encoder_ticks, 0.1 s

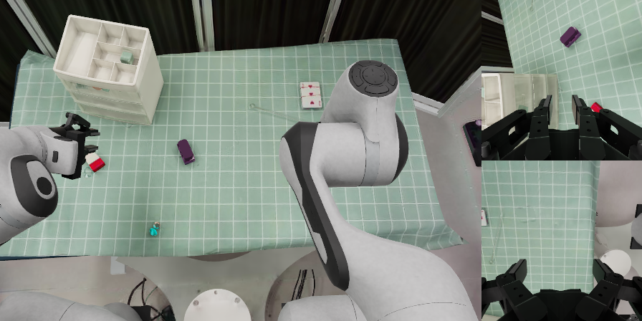R joints 1 -41 0 -153 0 114 46, 335 -244 307, 3 1 -100, -100 1 -3, 85. L joints -16 -39 30 -168 -14 157 85, 408 274 249, 46 -31 -83, -82 20 -53, 26. Camera 1 -46 1161, 36 -2 -93, -2 -100 1
2057,1579,2047,304,2053,3340,2572,85,1865,1609,2387,137,1889,3835,3020,26

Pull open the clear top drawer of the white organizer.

2057,1579,2047,304,2053,3340,2572,85,1663,1608,2630,143,1800,3958,3226,26
